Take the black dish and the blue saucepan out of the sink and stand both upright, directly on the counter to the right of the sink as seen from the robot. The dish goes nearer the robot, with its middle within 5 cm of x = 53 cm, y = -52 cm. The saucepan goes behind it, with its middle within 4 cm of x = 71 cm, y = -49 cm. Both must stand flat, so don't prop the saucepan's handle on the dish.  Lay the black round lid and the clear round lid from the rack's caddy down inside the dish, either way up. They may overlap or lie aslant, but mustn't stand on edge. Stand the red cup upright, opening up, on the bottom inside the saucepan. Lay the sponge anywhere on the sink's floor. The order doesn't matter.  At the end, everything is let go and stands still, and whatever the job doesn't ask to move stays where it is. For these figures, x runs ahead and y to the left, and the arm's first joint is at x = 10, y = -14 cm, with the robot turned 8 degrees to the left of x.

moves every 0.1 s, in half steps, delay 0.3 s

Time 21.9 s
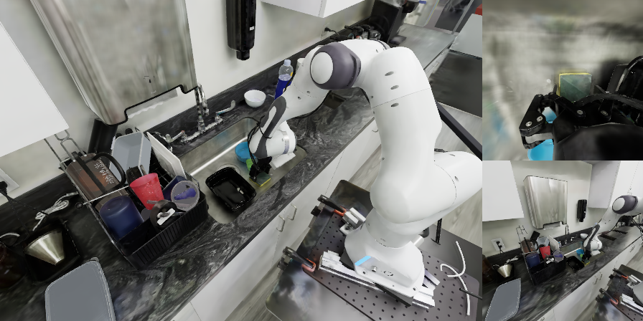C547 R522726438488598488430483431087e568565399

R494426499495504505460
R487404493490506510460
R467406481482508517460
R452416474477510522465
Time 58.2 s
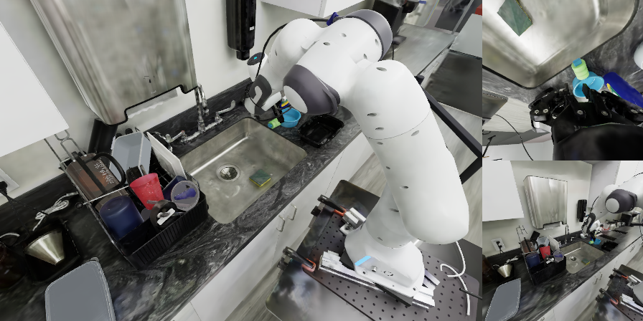C547 R543669480536590523478484596039e546550366

R449456422481460504500
R448456419481460504500
R444458419483460504500
R444460419483460504500
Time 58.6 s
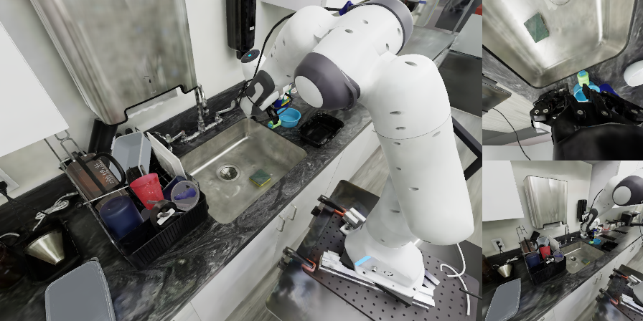C547 R534664471531592523463489592039e550542360

R442462416483462504500
R444464417483464504500
R446464419485466503500
R445464421485466503500
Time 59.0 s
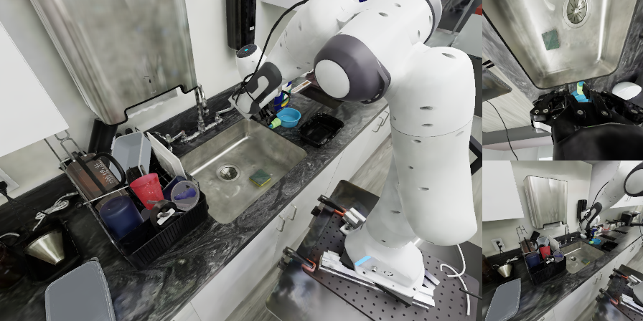C547 R525658461524595522445495583039e556536355

R447464421485466503500
R447466421485466503500
R449466424485468501500
R449466424485468501500
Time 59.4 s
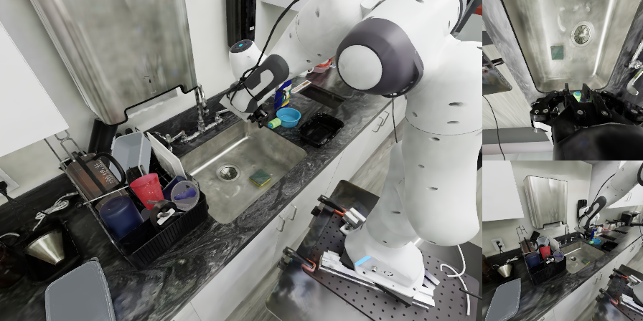C547 R515653450518596519432498573039e562531352

R449468424485468501500
R448468426485468501500
R446468425485468501500
R444470425485468503500
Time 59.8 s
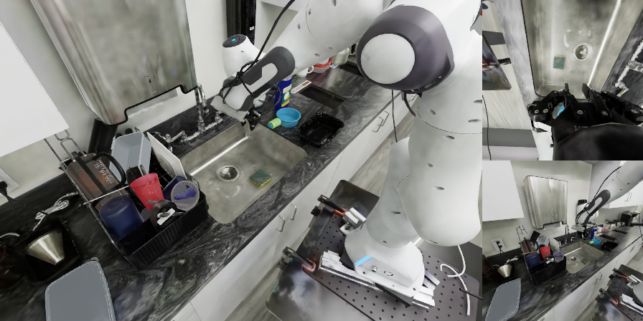C547 R505648439512598516421500561039e567528349

R442470426485468503500
R440470426483468503500
R438470427483468503500
R435470429483470503500
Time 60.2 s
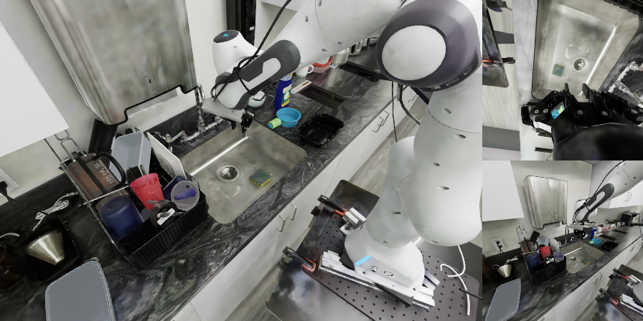C547 R497643429508599513411502546039e570526347

R435470429483470503500
R435472429483470503500
R435472429483468503500
R433474429484468501500
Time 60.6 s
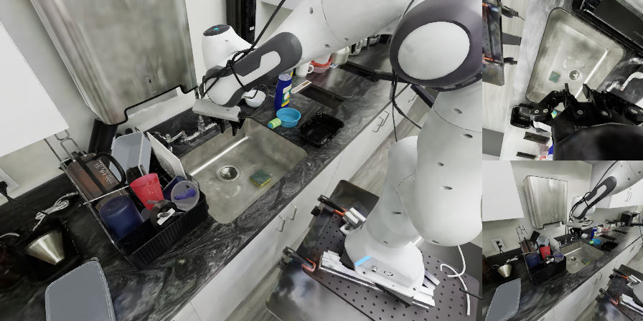C547 R488638418504600508405502531039e572525346

R433474429484468501500
R433476429484468501500
R431476430484470501500
R431480432484470501500
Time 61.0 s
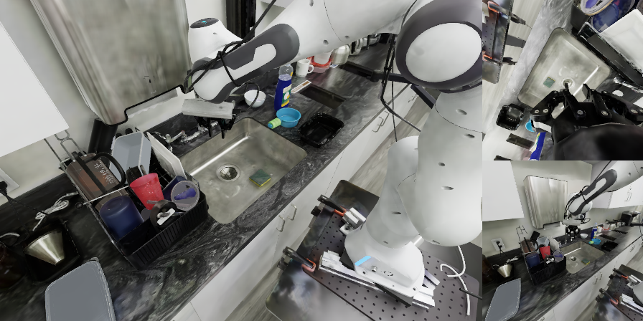C547 R478633408501600502401501514039e572525344

R428482434484470501500
R426486433485468501500
R424490435485468501500
R422492434484468499500
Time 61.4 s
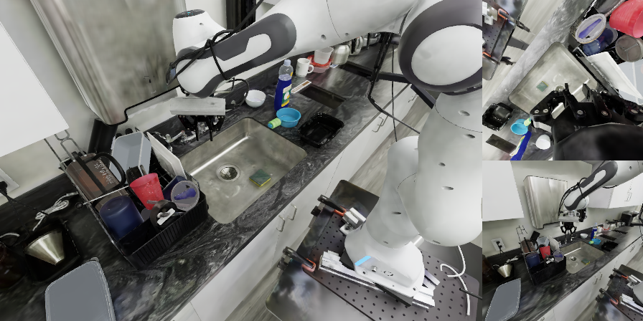C547 R470627397499600496400499498039e571525343

R420492434484466499500
R418494434484462501500
R418498435482460500500
R419502438482460500500
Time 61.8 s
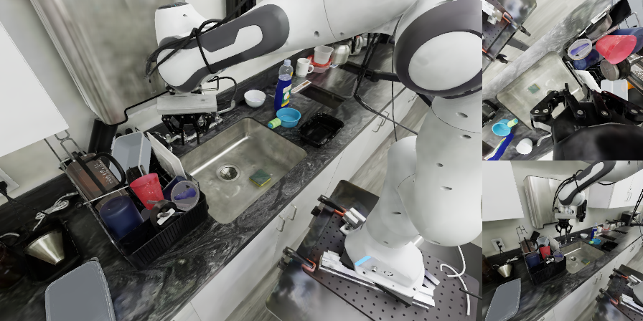C547 R461621387497599489402495482039e568526342

R422508445484468499500
R428514452488478498500
R444518468490486498500
R449524473490490498500
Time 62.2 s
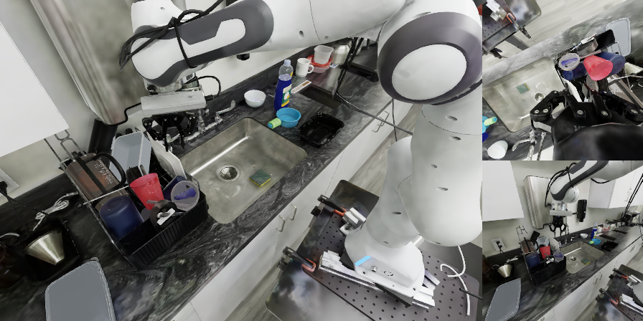C547 R452617376498598482407491463039e562529342

R456528476490490498500
R459528479491490496500
R463532480491492496500
R467534483493492496500
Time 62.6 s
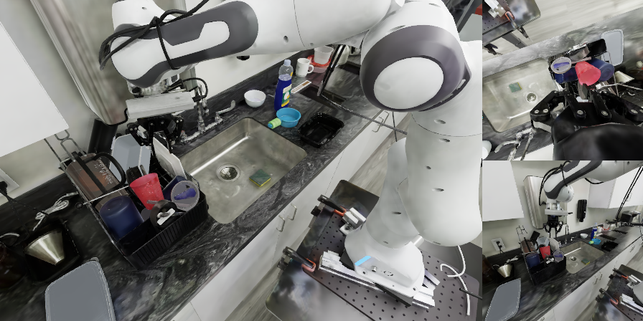C547 R445616370498598480411489456039e557531341

R470538486493494496500
R474536488493494496500
R476538489493496496500
R480540490493498496500
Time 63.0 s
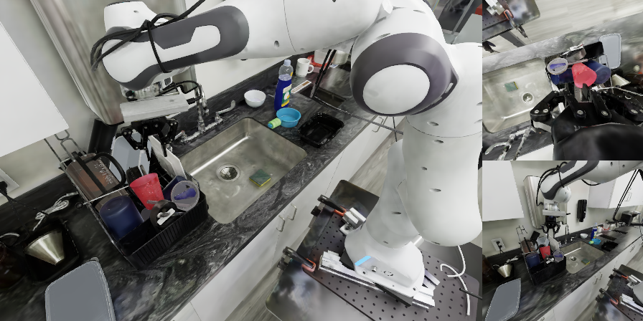C547 R442617368499598479413489453039e555533342

R482536490493498496500
R483532492495498497500
R483528494494500499500
R482526496
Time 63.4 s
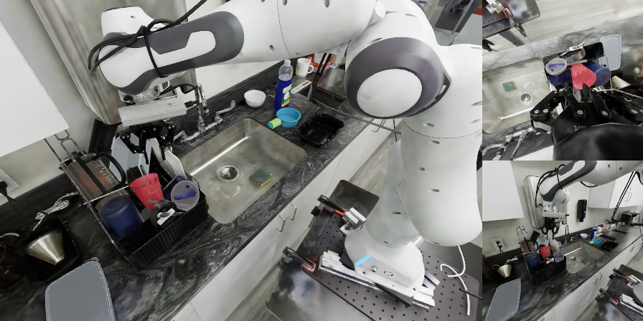C547 R441619367500598478413489451039e553534342

R482526496
R482526496
R484524497
R488518499
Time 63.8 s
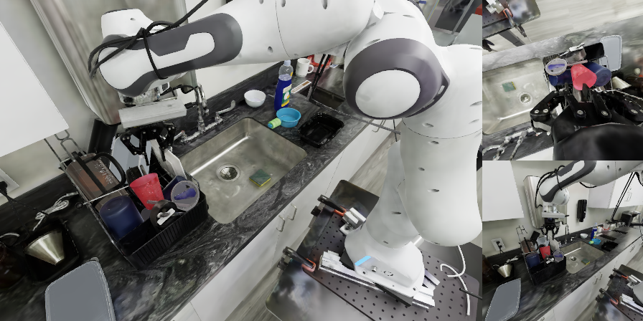C547 R441620366500597477414489451039e553535342

R492508500
R496500501
R500494500
R504492501
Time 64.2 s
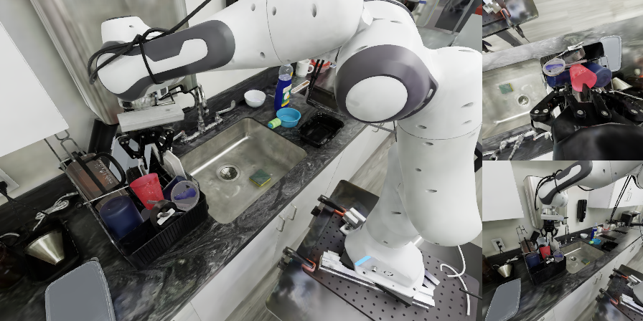C547 R439624366501597475413488451039e550536342

R506494499
R506498499
R509498498
R509498498
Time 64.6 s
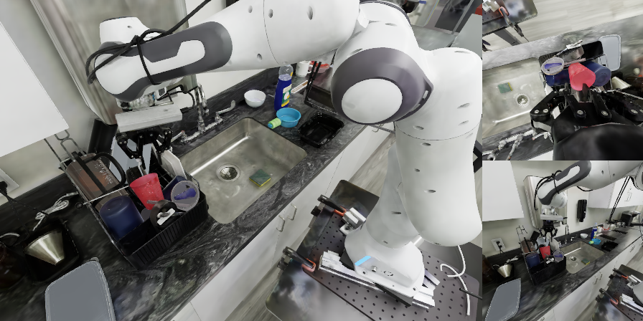C547 R438624366500597475414488451039e549537342

R506498499
R506498499
R504498499
R504498499
R505514497
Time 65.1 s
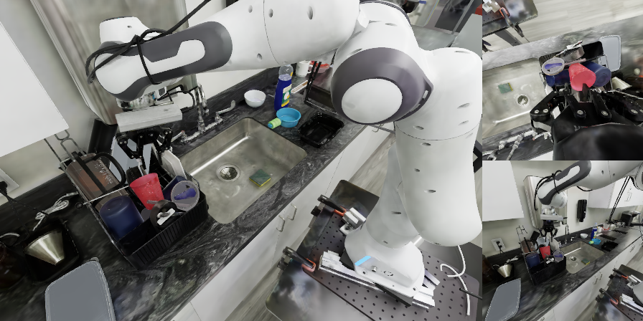C547 R438624366501597475414488451039e549537342

R507530497
R506546493
R504556493
R496558491
R490558490
R486552489503502505500
R484548488503502505500
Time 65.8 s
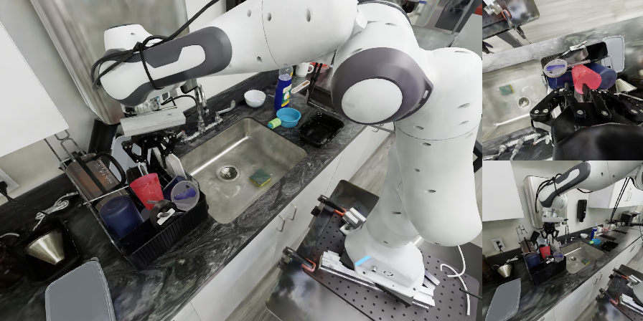C547 R441628366503597474413489451039e549537342

R484542490503500505500
R482538490503500505500
R481530492503500507460
R481522494503500507460
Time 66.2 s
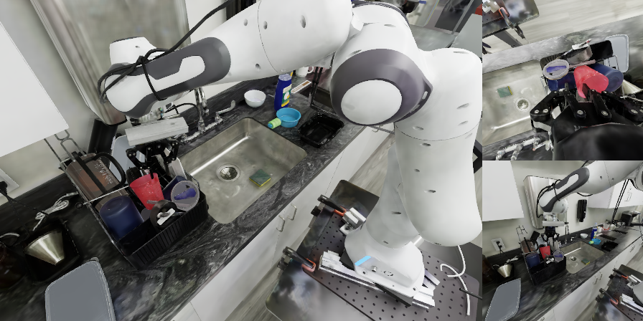C547 R441634365503597474413490452039e549537342

R482518496503500507463
R484516499503500505472
R484516497503500505481
R484516497503500505490
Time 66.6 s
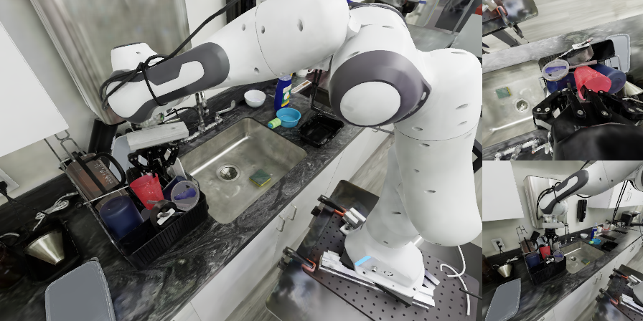C547 R441636364503597474413489452023e549538342

R486516497503500505494
R488516498503500503494
R492514498502502502494
R494514499
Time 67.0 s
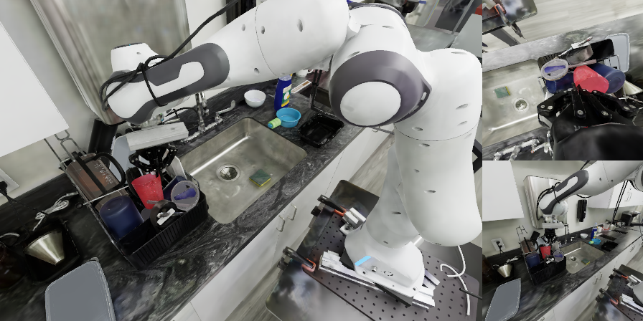C547 R440636364502597474413489452006e549538342

R496514501
R496514501
R496514501
R495498505
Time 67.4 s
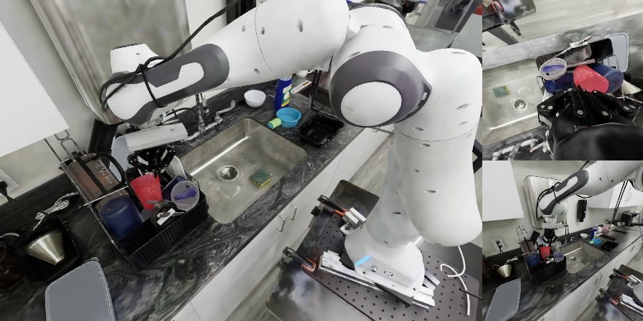C547 R440636364501597475413488452005e549538342

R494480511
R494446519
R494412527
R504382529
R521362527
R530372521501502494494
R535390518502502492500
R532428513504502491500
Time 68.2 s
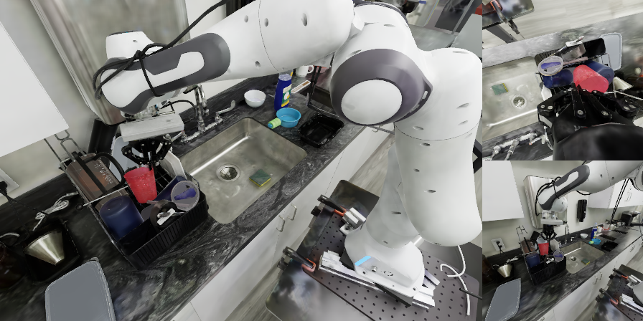C547 R437628365498597475414485451004e549537342

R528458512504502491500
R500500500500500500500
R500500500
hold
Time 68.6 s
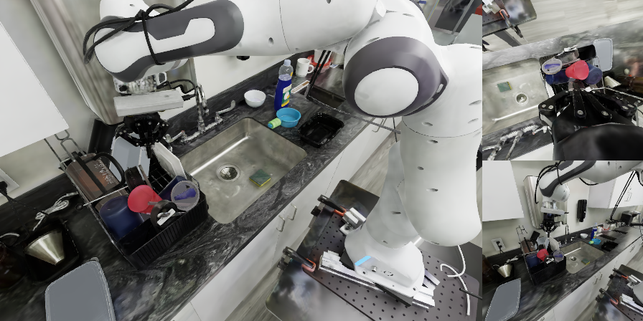C547 R438614366496597474414484451000e553534343

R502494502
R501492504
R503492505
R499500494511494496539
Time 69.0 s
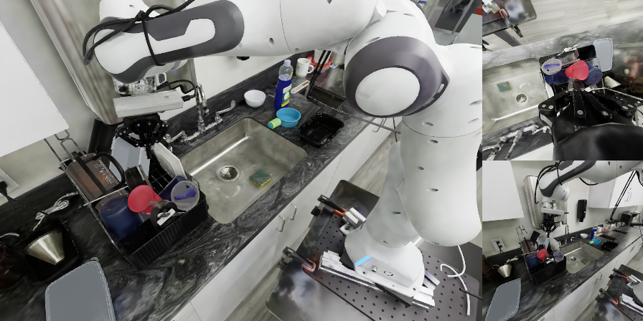C547 R438614366496597474414484451000e553534342

R497510483522488494539
R496518472535482491537
R491522463541478488528
R490528461546480487520
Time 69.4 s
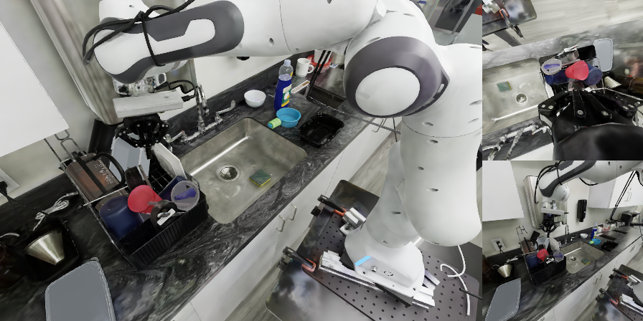C547 R438615365497597475415484450006e553534342

R489530465548480488512
R487530473548480488500
R488526479545482489500
R490518492534488493500
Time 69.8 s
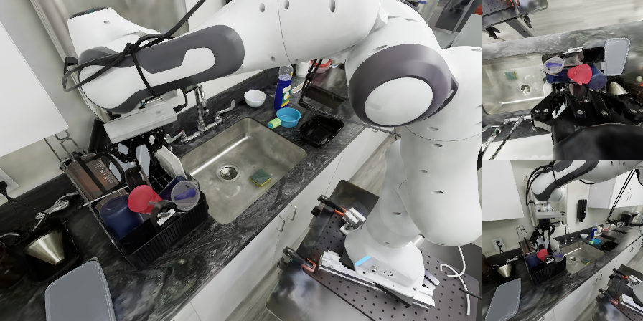C547 R437618359504600493421498438037e552535337

R488514498532490494500
R491512504530492494500
R491508506526494495500
R491510506519496498500
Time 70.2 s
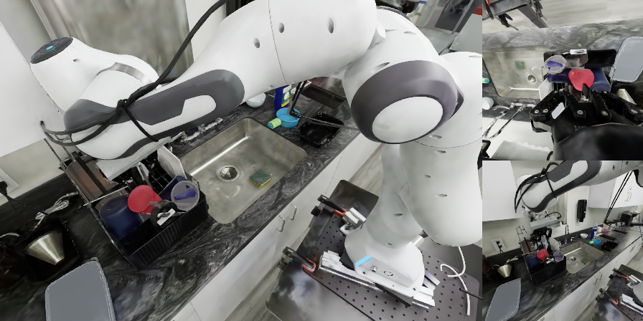C547 R437622353508599512429514431039e549536332

R491510506513500499500
R492510510510502500500
R493506513510502500500
R493508513508502502500
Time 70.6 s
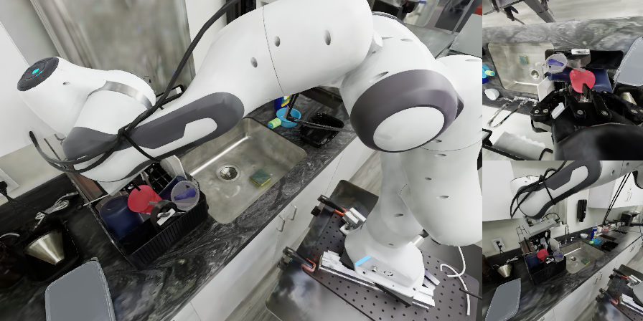C547 R436625352510597521433522429039e548537330

R495508513508502502500
R497506514508502502500
R499504514508504500500
R499502512508504500500
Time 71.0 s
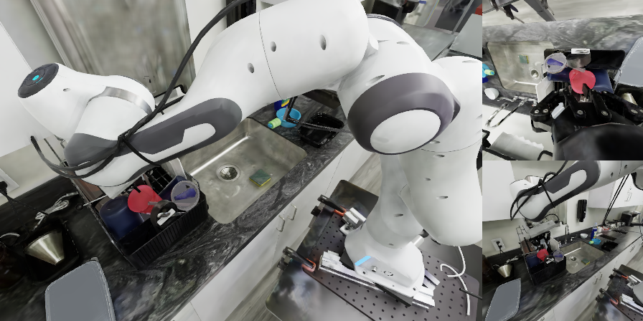C547 R436626352510597521433522429039e547538330

R499500512508504500500
R499498512508502500500
R499496512508502500500
R500498510506502501500
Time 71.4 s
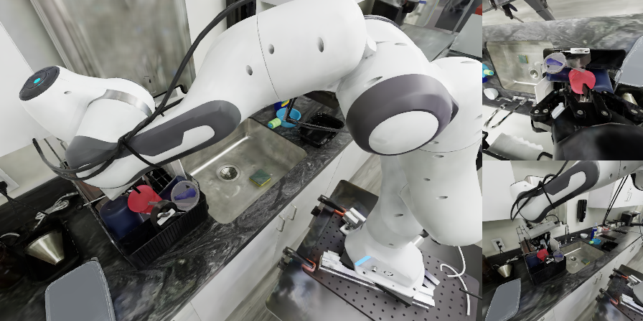C547 R436627352510597522433522429039e547538329

R499498506
hold
hold
hold
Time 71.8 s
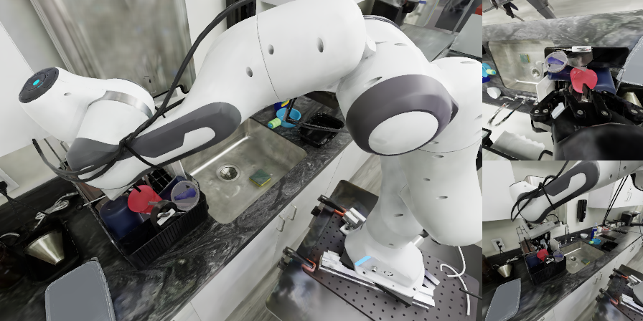C547 R436627353510597524432524431039e547538329

hold
hold
hold
hold
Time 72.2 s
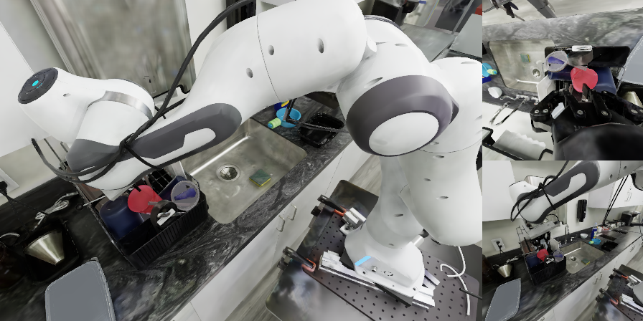C547 R435627353510596525432524431039e547538329

hold
R503516503
R505530507498500502500
R508544512
R509552514497500503500
R510550512
R510546512
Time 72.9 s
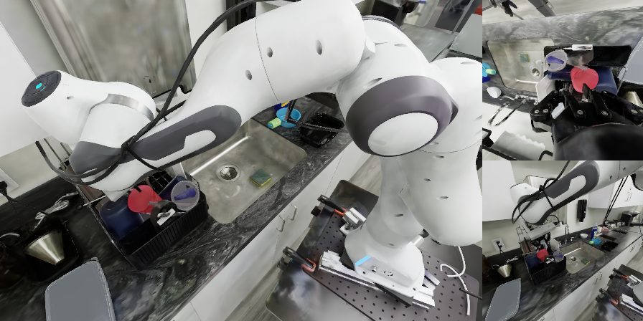C547 R435629354509596525432524431039e547539329

R510538510
R508532510
R507526508
R505520507
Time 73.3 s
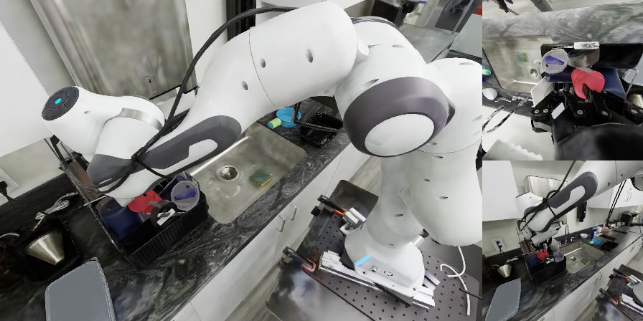C547 R436637356508597525432523431039e546539329

R503512505498502502460
R502506502498502502460
R502502502498502502462
R502500502498500500472
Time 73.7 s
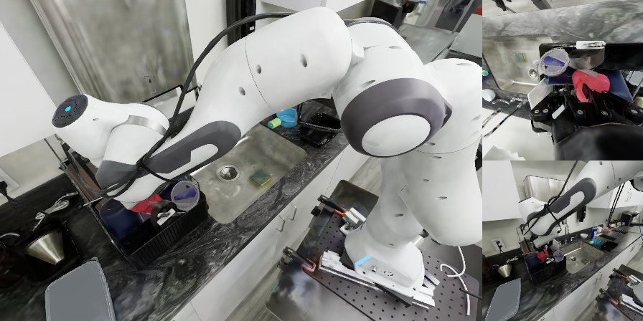C547 R437641357508597525432523431038e546539330

R502500502498500500481
R502500500498500500490
R502500500498500500494
R502500498498500500494
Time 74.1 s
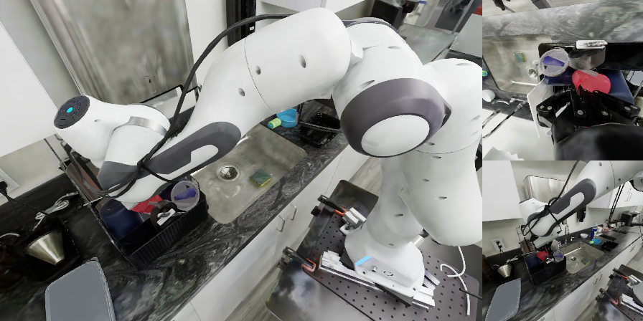C547 R437641357507597525432523431008e546539330

R502500498498500500494
hold
hold
hold
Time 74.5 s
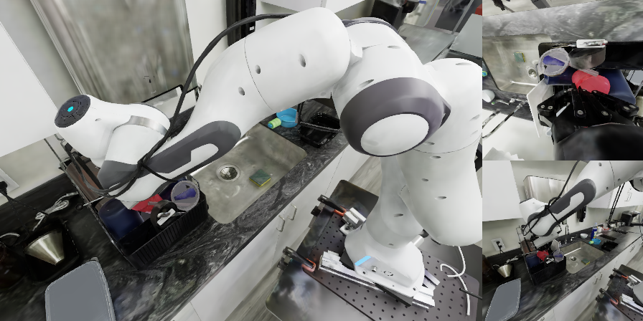C547 R437641357507597524431522431005e546539330

hold
R499488504
R494478509
R492448510
R492418509
R498386508
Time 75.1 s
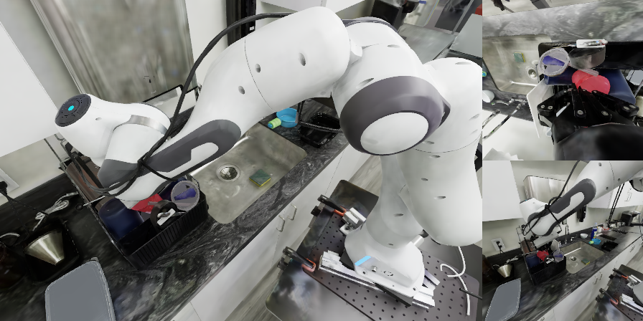C547 R437641357507597524431522431005e546539330

R504364509
R518358512
R528360514
R528382512
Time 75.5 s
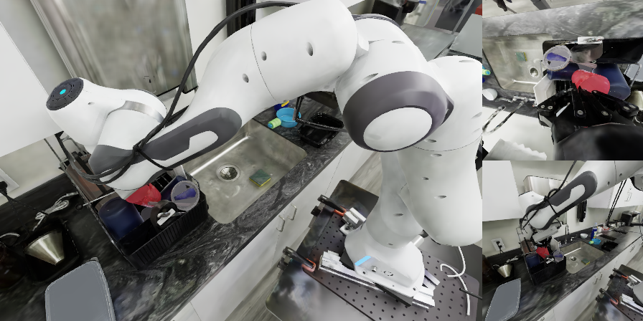C547 R436632359507597524430522431005e548538331

R526404512
R519440508
R511466504
R506484501501498494495
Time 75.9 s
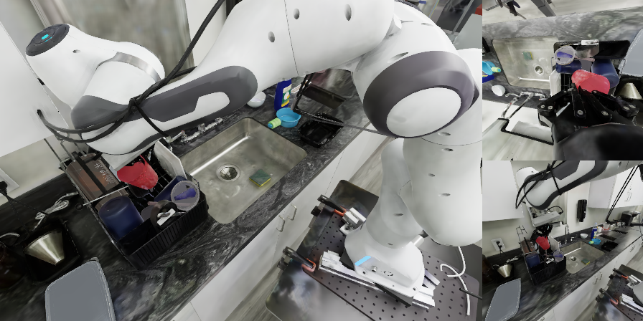C547 R438613361506597523430520431005e553534332

R504490501501498494495
R502490500
R500490500
R498492500
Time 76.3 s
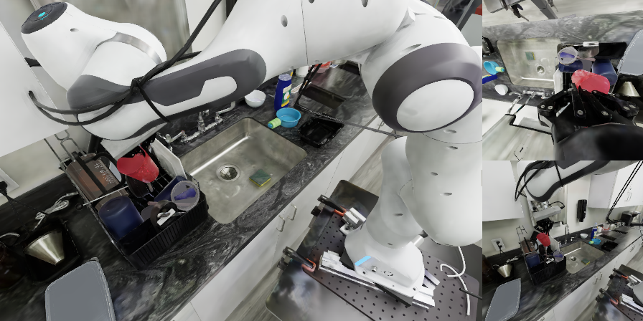C547 R440609362506597523430520431005e555532333

R496496501
R496500501
R496502501
R496504499
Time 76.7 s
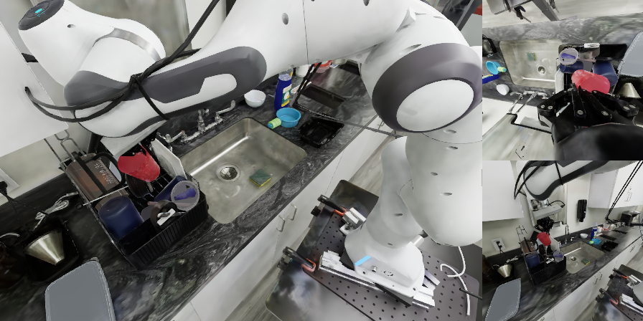C547 R441607362507597523431521431005e555532333

hold
hold
hold
hold
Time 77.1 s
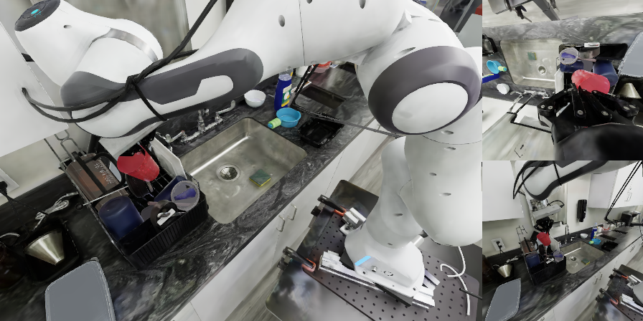C547 R440608362508597523431522431005e554533333

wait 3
R518488512
R533478526500502502494
R554468542499504504494
R573462552497506505494
R588464558495506505494
R594468559494506507494
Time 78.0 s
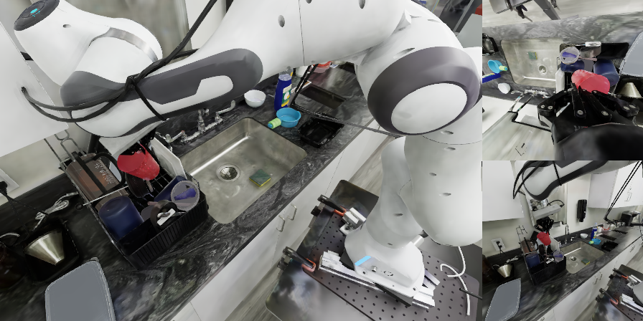C547 R441607363508597524431523431005e555532333

R593482561494504507494
R591496560494504507494
R585512563494504509494
R578522564496504511494
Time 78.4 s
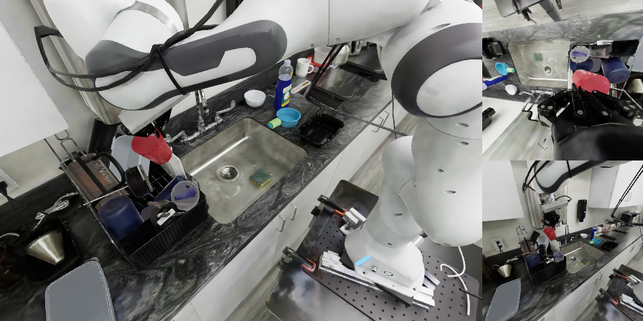C547 R450600373508597523428522434005e563528335

R574530565496504511494
R572534564495506513494
R570534564495506513494
R570536564495506513494
